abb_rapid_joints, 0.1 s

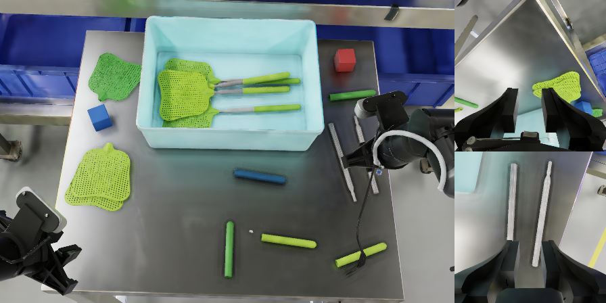R joints 3 95 -69 3 54 -15, 365 -268 69, 25 5 -97, 29 -96 2, 23. L joints 7 52 -31 -24 56 57, 192 245 78, 37 -30 -88, 63 77 0, 28. Camera 16 9 842, 41 -2 -91, 2 -100 3
T_ROB_R: MoveAbsJ [3.5,94.5,-69.0,3.1,53.5,-15.0], vmax, fine, tool0;
T_ROB_R: g_MoveTo 23.5;
T_ROB_L: MoveAbsJ [7.2,51.9,-31.5,-24.4,55.5,57.2], vmax, fine, tool0;
T_ROB_L: g_MoveTo 27.5;

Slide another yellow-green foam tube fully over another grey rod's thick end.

T_ROB_R: MoveAbsJ [2.1,97.6,-69.7,2.2,56.4,-11.4], vmax, fine, tool0;
T_ROB_R: g_MoveTo 26.5;
T_ROB_L: g_MoveTo 26.8;
